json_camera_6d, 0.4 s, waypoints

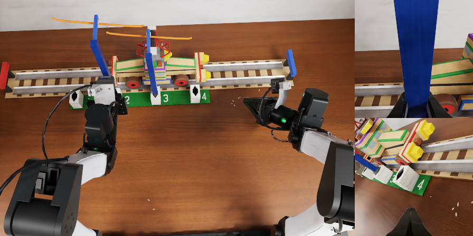R 209 -50 876, -75 -41 52, 63 -20 75, 0. L -196 -98 855, -5 -83 55, 100 -5 3, 16. Camera 899, 0 -37 -93
{"right": {"position": [0.209, -0.050, 0.876], "rotation": [0.200, -0.890, -0.409, 0.628, -0.204, 0.751], "gripper": 0.000}, "left": {"position": [-0.196, -0.098, 0.855], "rotation": [-0.001, -0.552, -0.834, 0.999, -0.045, 0.028], "gripper": 0.016}}

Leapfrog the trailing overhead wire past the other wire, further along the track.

{"right": {"position": [0.208, -0.050, 0.876], "rotation": [0.200, -0.890, -0.409, 0.628, -0.204, 0.751], "gripper": 0.000}, "left": {"position": [-0.138, -0.094, 0.818], "rotation": [-0.021, -0.512, -0.859, 0.999, -0.052, 0.007], "gripper": 0.000}}
